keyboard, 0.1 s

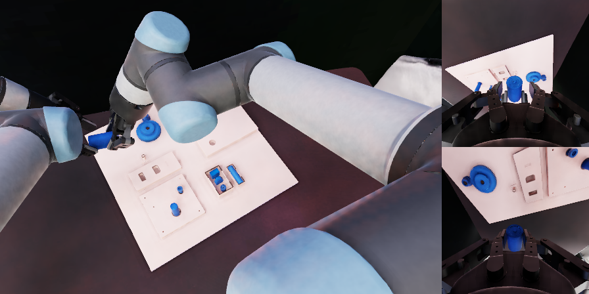R -223 618 365, -49 87 -12, 23 0 -97, 31. L -271 611 357, 48 87 12, -23 -1 97, 52. Camera 753, 0 88 48, 100 0 0

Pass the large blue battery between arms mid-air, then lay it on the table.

R> x31 L> f1 x1
